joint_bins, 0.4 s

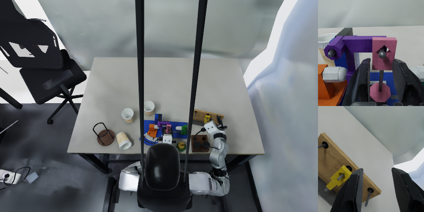R joints -7 -37 -19 -41 -12 46 30, 331 -261 194, 98 2 -18, 14 -71 69, 31. L joints -26 13 -60 -6 -19 4 62, 309 -23 102, 100 -7 0, -7 -100 -1, 25. Camera -117 3 1061, 51 3 -86, 3 -100 -2

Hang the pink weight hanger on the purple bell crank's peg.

128 128 128 128 128 128 128 98 129 128 128 128 129 128 128 39
